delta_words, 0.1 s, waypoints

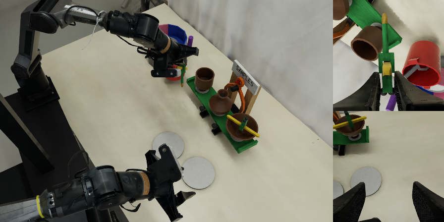R 45 650 242, 70 66 28, 37 0 -93, 59. L 50 655 647, 46 82 34, -88 37 29, 18. Camera 870, 1 82 57, 100 -1 0

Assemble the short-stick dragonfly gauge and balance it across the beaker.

R left 1 down 4 near 1 tipnear 1 tipleft 1 open 1 L right 20 up 19 near 2 tipaway 11 cw 6 tipright 4 close 18
